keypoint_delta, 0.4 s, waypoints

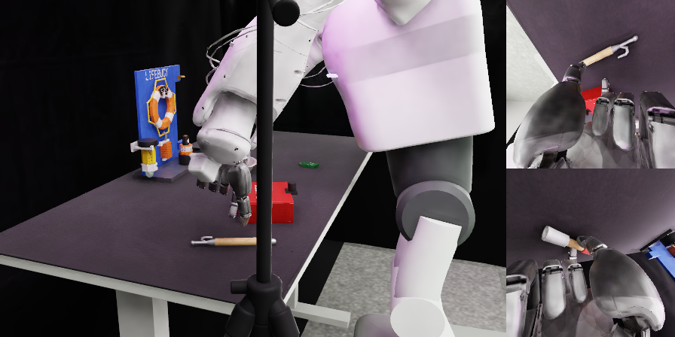R -86 383 1676, -17 98 -10, 61 2 -79, 9, tips -44 -87 191, -44 -106 193, -28 -78 95, -8 -81 90, 11 -88 80. L -35 337 821, -3 99 -11, -36 9 93, 48, tips -54 71 192, -53 130 193, -28 84 91, -7 86 85, 10 93 75. Camera 391, 0 28 96, 100 0 0

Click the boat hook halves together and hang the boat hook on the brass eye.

R500500500506500492495500507t500500500 L504500497500502502500498492t500500500i500500500m500500500
